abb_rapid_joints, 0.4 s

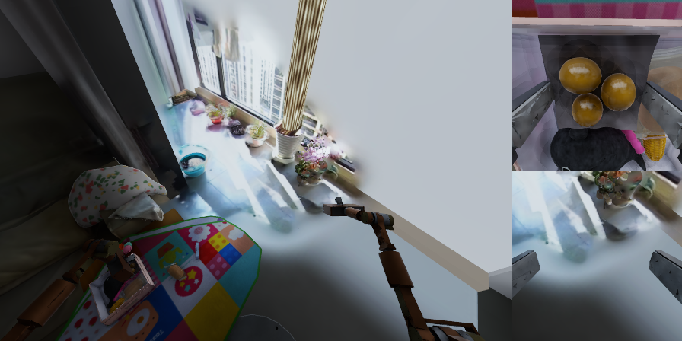R joints 114 -89 -68 -79 11 52 -8, 685 -439 199, 67 -1 -74, 0 -100 1, 84. L joints 75 86 -96 -75 -14 77 38, 428 581 61, -1 0 -100, -70 -72 1, 63. Base. Camera 168 -1 995, 70 -3 -71, -2 -100 2
T_ROB_R: MoveAbsJ [114.4,-88.6,-68.1,-79.5,11.4,51.5,-8.0], vmax, fine, tool0;
T_ROB_R: g_MoveTo 83.6;
T_ROB_L: MoveAbsJ [75.1,85.6,-95.7,-74.5,-14.4,77.4,38.4], vmax, fine, tool0;
T_ROB_L: g_MoveTo 63.5;
Set_base [0.0,0.0,0.0];

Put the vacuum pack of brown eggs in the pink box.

T_ROB_L: MoveAbsJ [74.9,85.8,-95.7,-73.1,-14.3,76.3,38.6], vmax, fine, tool0;
T_ROB_L: g_MoveTo 59.0;
